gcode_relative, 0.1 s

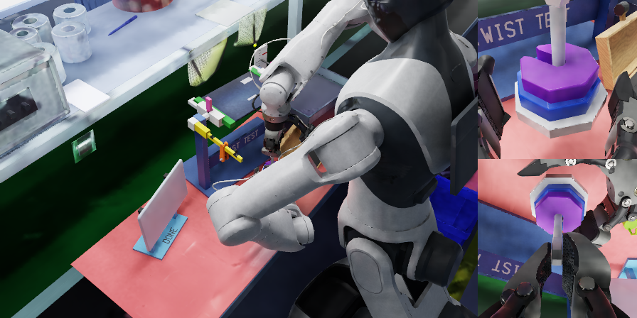R 297 92 199, -1 -1 -100, -42 91 0, 8. L 306 88 119, 83 -55 3, -55 -83 -1, 86. Camera -311 890 1140, 49 -52 -69, -73 -69 0

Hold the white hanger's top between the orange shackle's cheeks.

T1 G91 G1 X0.1 Y-0.6 Z-0.2 A-0.2 B-0.2 C-1.9 S0.0
T2 G91 G1 X0.0 Y-0.1 Z0.0 A0.4 B0.3 C3.0 S85.9
